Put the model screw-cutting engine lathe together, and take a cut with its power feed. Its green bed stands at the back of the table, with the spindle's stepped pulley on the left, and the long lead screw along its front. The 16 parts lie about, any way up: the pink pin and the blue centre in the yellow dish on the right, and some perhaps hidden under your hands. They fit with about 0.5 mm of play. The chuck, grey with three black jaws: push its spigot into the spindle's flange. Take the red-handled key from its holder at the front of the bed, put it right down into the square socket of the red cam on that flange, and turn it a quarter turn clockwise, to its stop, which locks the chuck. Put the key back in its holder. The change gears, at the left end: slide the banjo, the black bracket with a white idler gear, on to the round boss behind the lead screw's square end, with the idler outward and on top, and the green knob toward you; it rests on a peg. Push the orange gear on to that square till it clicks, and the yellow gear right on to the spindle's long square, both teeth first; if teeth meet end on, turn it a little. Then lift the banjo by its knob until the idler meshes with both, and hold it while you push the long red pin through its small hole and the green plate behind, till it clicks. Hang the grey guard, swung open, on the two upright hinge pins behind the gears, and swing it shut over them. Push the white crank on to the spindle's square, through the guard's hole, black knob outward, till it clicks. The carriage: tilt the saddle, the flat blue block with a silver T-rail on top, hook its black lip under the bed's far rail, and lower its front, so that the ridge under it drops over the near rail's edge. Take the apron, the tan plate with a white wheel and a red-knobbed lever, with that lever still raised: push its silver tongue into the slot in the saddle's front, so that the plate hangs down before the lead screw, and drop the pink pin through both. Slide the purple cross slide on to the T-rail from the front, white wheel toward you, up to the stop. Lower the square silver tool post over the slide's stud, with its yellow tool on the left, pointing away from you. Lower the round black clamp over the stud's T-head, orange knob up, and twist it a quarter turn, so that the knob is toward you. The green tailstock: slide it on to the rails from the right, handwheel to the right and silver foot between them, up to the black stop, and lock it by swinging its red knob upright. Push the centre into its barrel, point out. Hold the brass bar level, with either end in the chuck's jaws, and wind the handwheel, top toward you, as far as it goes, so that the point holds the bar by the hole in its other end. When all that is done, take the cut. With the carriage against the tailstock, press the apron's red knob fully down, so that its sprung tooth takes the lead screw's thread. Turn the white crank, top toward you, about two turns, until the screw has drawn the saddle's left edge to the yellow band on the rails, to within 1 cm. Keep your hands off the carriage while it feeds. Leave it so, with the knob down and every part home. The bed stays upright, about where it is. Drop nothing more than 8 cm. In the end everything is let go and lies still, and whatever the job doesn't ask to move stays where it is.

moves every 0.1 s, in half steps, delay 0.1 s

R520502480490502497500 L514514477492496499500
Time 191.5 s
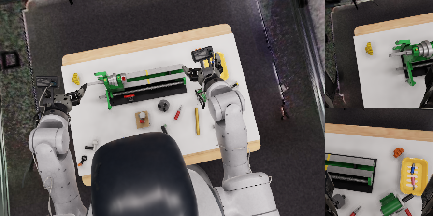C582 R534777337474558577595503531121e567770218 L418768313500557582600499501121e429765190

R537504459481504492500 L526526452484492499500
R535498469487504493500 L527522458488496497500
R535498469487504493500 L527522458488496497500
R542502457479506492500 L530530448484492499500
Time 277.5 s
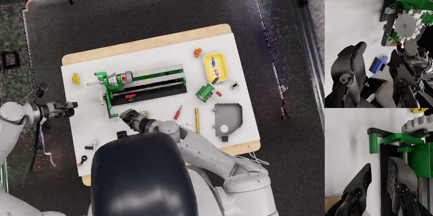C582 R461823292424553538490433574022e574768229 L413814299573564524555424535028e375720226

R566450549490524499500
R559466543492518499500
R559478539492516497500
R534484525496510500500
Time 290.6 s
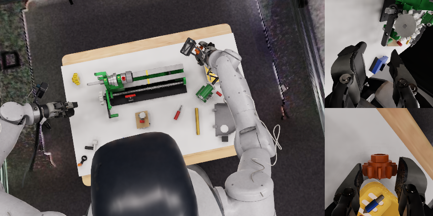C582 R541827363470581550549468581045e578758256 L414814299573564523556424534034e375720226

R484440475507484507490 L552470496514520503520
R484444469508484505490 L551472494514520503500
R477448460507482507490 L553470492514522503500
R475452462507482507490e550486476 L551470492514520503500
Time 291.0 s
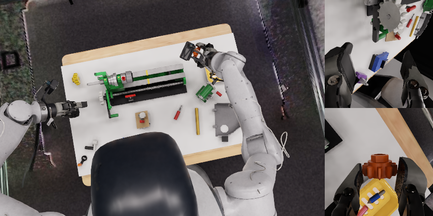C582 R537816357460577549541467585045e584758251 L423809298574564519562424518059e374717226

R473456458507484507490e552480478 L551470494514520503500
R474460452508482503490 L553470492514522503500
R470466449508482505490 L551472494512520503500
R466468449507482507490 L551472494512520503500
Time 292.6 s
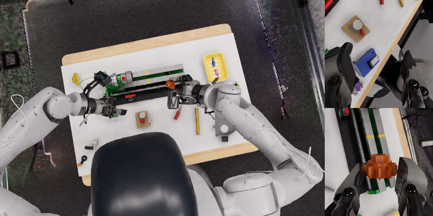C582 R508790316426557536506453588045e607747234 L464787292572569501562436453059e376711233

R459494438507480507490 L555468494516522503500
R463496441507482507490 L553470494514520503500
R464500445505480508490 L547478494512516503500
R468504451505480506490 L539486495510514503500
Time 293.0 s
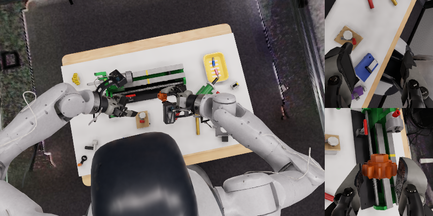C582 R500789304418551528497448585045e608746233 L475782291570571498555443439059e379710239

R475506460506484504490 L534488497506512502500
R480504470506488504490 L526490498506510502500
R484506477504490504490 L518500499504504500500e509512507
R486510479504490504490 L514508499e506516502
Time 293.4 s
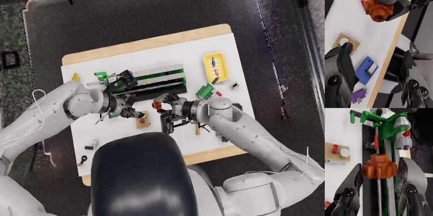C582 R495789297414546520489444582045e608746232 L481780291569573496552447433059e382710242

R489510485504490504490 L512512497
R491508489502492504490 L508508499
R491506491502494502490 L508508501
R491506489504494502490 L508508499
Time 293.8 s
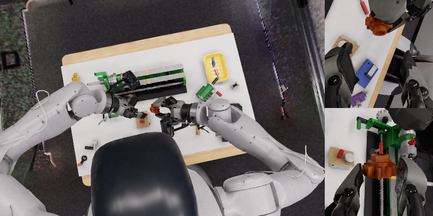C582 R493791294412544516485442580045e608746233 L483781291569572496552447433059e383712243

R491504489504492504490 L508510499
R493506491502494502490 L504508498
R494504498 L502506498
R496500500
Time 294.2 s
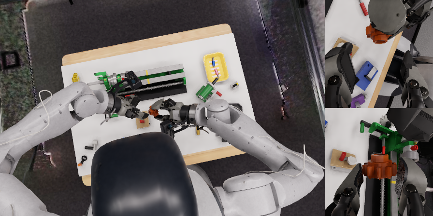C582 R492792292410542513483440578045e608747233 L484782291569572496551447433059e383713243

hold
hold
L504506498
L508510499500498504500
L510512497
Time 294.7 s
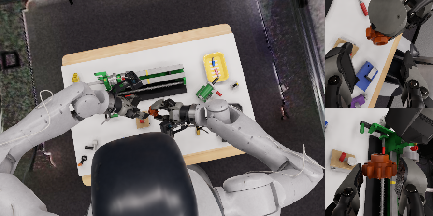C582 R491791292410542513483440578045e608747233 L484783291569573496552447433059e384713244

L512508495500498502500
L508506495
L509506493500498502500
L510508495
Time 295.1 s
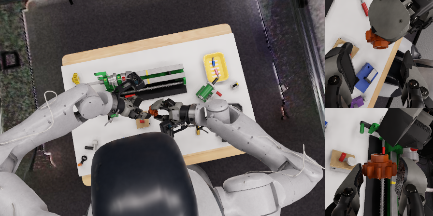C582 R491791292410542513483440578045e607747234 L486785290567574498555448434059e385714245

L515510493500498502500
L512510495
L508506495
L506506496
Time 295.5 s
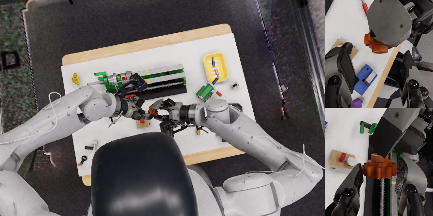C582 R491791292410542513483440578045e607747234 L488787290566575499557449435059e386715245

L508510499
L510512499
L508508499
L506508498
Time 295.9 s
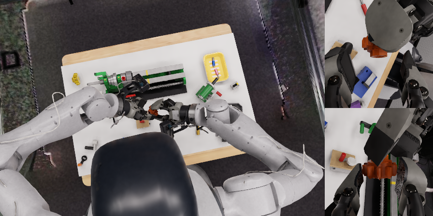C582 R491791292410542513483440578045e607747234 L490788290566575499556449435059e387716246

L508510501
L506510498
L506508498
L504508500
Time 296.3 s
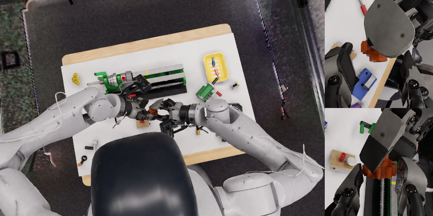C582 R491791292410542513483440578045e607747234 L491790290566575499556449435059e388717247

L504504500
hold
hold
hold
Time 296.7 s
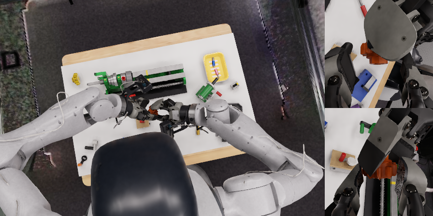C582 R491791292410542513483440578045e607747234 L492791290566575499556449435059e389717247

hold
L500500500500500502460
L500500500500500502460
L500500498500500500460
L500498498502500500460
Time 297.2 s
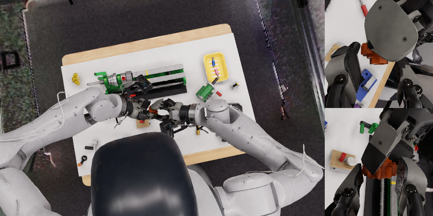C582 R491792292410542513483440578045e607747234 L492791290566575499557449435042e389717247

L500498500502500500460
L500498500500500500460
L500500498
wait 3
R500500500500500500514
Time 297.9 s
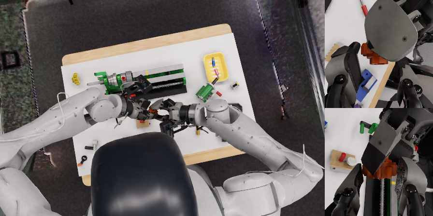C582 R491792292410542513483440578045e607747234 L492791290566575500557450435042e389717247

R500500500500500500514
R500500500500500500512
hold
hold
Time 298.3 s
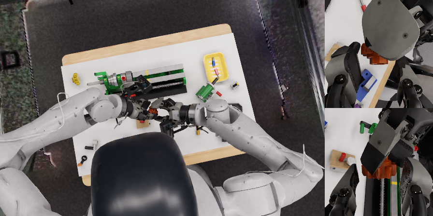C582 R491792292410542513483440578057e608746233 L492791290566576499557450435042e389717247

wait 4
R522490498
R543480493
R545484496496504500500
R534490497492506499500
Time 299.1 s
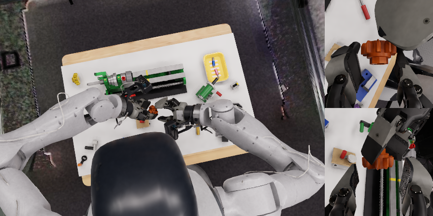C582 R496789291410541513484441579057e611743233 L492791289566575499557450435042e388717247

R510498503486510501500 L470494500506504500490
R491506509482514503500 L440488497512506501490
R479506508480514504500 L426488500514506501490
R479508510480514504500 L428490500514508501490
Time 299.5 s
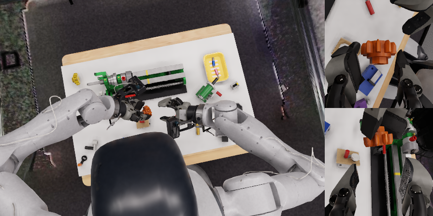C582 R497789292411542515491450586057e611743231 L484790289566575501555453431042e384715243

R479506512482514505500 L425492504516506501490
R479506512482514505500 L425494504516506501490
R479504510481514507500 L427498506516506501490
R479504512481516507500 L427502510518506501490
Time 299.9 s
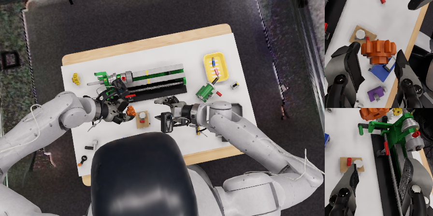C582 R493790294411542518502463593057e607748230 L469788289566575506551462423042e376711234

R479506512480516504500 L425504510518508501490e476496454
R479506510480514504500 L427508512516508501490e481500458
R479506512482514505500 L426514518516506501490
R479506512482516505500 L426516518518506501490
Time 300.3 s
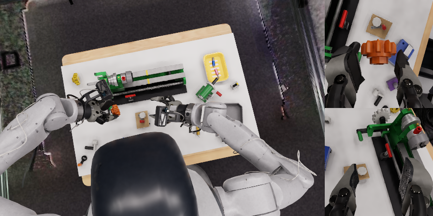C582 R489792296412542522513477596057e602753228 L455789291566574511545472415042e371709225

R477506512480516504500 L428520518518506501490
R477506510479514506500 L430524518518508501490
R477506510481514507500 L430528520520508502490
R475510512476518504500 L438528521518506501490
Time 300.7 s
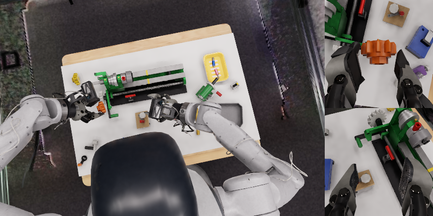C582 R485794298413543526524491597057e596758227 L441793295567573517539485409042e370709221

R469510514471520506500 L447528516514506501490
R469506512475518508500 L448534518516508501490
R473506510479516506500 L446542522518508501490
R477506508480514504500 L446546522518508501490
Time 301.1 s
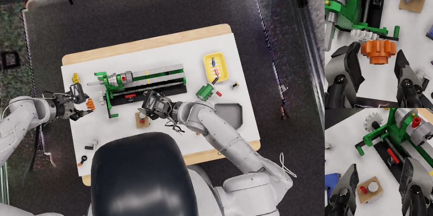C582 R479796300416545530537510592057e589762227 L430799299568570522534498406042e370712220

R473508510475516506500 L452542520516508503490
R469510514473520508500 L460540519516508503490
R469508514475518506500 L474552522518508501490
R473506512477516506500 L482568521520510502490
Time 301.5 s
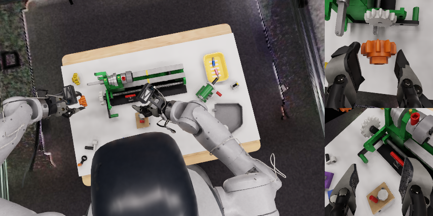C582 R474798303418547532548527583057e581766226 L421807304568567528528511405042e373717223

R477504510480514504500 L489570517518510501490
R475508512478516504500 L501562514514508501490
R470508518473520508500 L513556511512506503490
R473506514475518508500 L521550510510506501490
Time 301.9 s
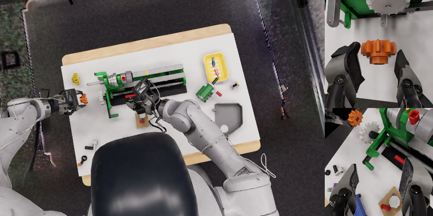C582 R469800305420550534556542571057e573768226 L420819308570564532521525405042e379724230

R479504510482514505500 L521542508506506500490
R485502509488510503500 L519536508506504502490
R489502507490508503500 L516528505506502500490
R492502505492506501500 L512524501504502500490
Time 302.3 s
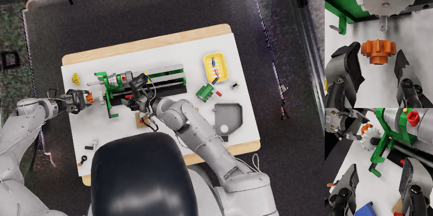C582 R465801306422552535561552560057e567770226 L425826310571562534518530406042e385730234

R496502504494504502500 L506518500
R494502505492506501500 L508512501
R491506507490508501500 L510510503502502500490
R487502507490508503500 L510510501
